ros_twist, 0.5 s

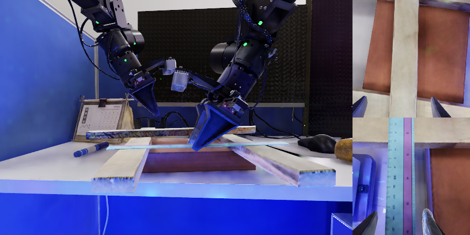R 326 -55 67, -4 56 -82, 100 6 -1, 46. L 459 34 119, 10 -51 -85, -98 -20 1, 65. Camera -24 -12 125, 100 -2 -5, -2 -100 0

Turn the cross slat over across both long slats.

right_twist: {linear: {x: -0.002, y: -0.026, z: 0.094}, angular: {x: 0.03, y: -0.06, z: 0.00}}
right_gripper: {position: 0.046}
left_twist: {linear: {x: 0.000, y: 0.002, z: 0.001}, angular: {x: 0.00, y: 0.01, z: 0.01}}
left_gripper: {position: 0.063}
